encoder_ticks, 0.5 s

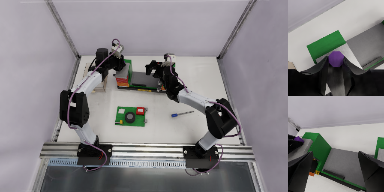R joints 36 95 62 28 17 23, 439 -33 244, 94 32 -9, 27 -89 -37, 89. L joints -10 101 77 -2 23 10, 497 161 203, 76 -52 -40, -57 -82 0, 26. Camera -173 12 956, 50 1 -87, 2 -100 -1
2458,3125,2750,2362,2243,2310,89,1936,3196,2926,2029,2311,2166,26

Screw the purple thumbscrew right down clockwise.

2458,3125,2750,2362,2243,2310,89,2027,3344,3159,1756,2687,2472,0
